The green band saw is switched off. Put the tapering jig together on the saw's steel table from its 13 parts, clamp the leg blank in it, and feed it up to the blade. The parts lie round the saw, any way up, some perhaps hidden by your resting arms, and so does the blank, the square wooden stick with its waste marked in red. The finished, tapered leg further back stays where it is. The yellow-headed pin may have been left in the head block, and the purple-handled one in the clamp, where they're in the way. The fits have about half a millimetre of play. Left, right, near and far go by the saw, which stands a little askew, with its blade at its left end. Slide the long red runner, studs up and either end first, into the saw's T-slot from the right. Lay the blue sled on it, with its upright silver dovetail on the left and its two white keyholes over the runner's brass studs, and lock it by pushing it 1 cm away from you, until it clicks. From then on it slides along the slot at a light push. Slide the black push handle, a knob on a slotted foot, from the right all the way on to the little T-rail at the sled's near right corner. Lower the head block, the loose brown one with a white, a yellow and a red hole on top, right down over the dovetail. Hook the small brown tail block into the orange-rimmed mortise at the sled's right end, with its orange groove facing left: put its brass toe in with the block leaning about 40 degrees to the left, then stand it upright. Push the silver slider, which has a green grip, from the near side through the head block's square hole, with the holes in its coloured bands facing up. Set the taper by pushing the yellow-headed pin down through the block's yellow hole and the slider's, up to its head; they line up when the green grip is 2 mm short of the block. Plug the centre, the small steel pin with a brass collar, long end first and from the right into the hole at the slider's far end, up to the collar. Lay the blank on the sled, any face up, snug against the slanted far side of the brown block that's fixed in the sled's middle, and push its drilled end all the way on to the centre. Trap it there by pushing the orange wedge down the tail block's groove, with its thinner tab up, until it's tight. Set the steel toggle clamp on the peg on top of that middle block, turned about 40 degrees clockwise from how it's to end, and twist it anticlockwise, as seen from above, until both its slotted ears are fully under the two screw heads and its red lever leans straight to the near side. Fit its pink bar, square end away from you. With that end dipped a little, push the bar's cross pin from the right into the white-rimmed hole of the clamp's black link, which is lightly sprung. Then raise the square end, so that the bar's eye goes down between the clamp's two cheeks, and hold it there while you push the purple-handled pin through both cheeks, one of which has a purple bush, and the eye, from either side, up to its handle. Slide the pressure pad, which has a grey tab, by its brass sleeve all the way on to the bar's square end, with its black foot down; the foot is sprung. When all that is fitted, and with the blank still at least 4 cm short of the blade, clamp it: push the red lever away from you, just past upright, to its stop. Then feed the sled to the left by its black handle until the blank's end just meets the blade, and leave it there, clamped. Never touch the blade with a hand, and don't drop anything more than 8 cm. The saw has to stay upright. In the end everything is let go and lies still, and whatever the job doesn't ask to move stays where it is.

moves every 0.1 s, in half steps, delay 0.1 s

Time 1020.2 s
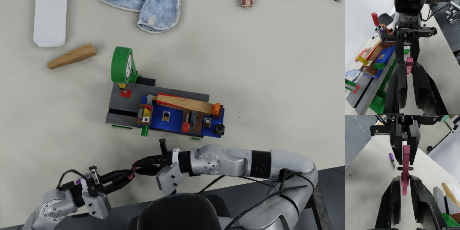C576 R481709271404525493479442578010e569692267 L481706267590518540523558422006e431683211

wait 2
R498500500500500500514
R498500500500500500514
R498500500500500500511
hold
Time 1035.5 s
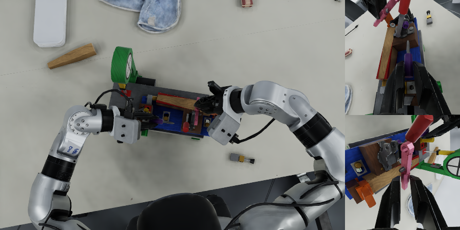C576 R518697302434574512433434535011e579666266 L495702297588547512486547413010e440686248

R508514510506504501490 L503486503
R503496513508504502490 L502490502
R503492513506504501490 L500494502
R503490513504504501490 L500496502
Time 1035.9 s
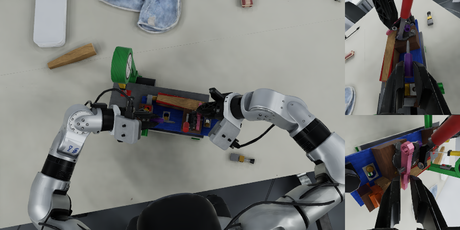C576 R518700302433573513434433534011e580668265 L495701297588546512486549414010e440686249

R505492513
R507492514
R504492511
R501494504
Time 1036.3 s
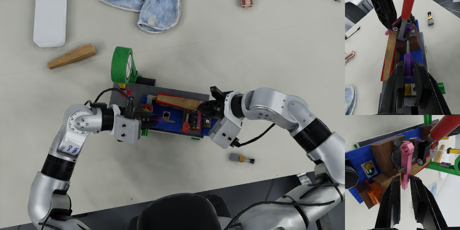C576 R519699303433573514434433534011e580668265 L495701298588546512486549414010e440686249

R500496502
hold
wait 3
R498498500500502500490
R496496501500504500490
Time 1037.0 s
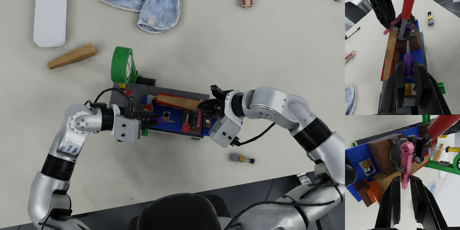C576 R519699303433573515434433534011e580668265 L495701298588546512486549414010e440686249

R494496499500506500490
R492496498
R494496499
R496498501
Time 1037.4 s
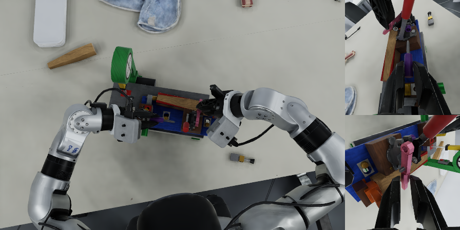C576 R518698304434573517435433536011e580668265 L495701298588546512486549414010e440686249

hold
hold
hold
hold
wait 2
